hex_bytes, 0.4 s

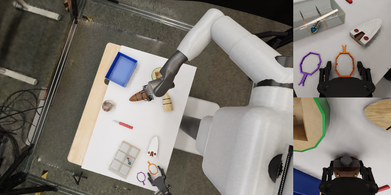R -9 886 76, -19 98 -7, 35 0 -94, 59. L 36 894 -390, -46 57 68, 83 -1 56, 66. Camera 927, -1 100 6, 100 1 0

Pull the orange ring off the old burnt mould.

7FE7F582F800800800C1F800800800800800800158
